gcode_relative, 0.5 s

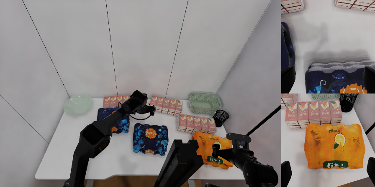R 145 -347 282, 65 -18 -74, -22 -98 4, 99. L 401 15 191, 31 -12 -94, -13 -99 9, 91. Camera -115 51 891, 70 -2 -72, 0 -100 3

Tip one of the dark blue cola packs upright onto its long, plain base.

T1 G91 G1 X-2.4 Y0.7 Z0.2 A0.1 B-0.8 C-1.0 S99.8
T2 G91 G1 X-0.8 Y-8.2 Z-33.6 A2.1 B2.6 C0.1 S89.8
